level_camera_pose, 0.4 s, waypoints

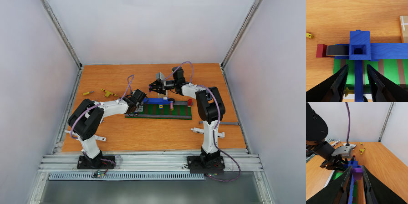R -11 787 586, -98 20 1, 1 -3 100, 21. L -109 898 522, 1 84 55, 100 2 -5, 42. Camera 944, 0 85 52, 100 0 0
R497697397402520501501497600021 L473725381501584555600502495042

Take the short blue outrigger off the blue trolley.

R497697397402520501500496600010 L473725381502584555600502494005
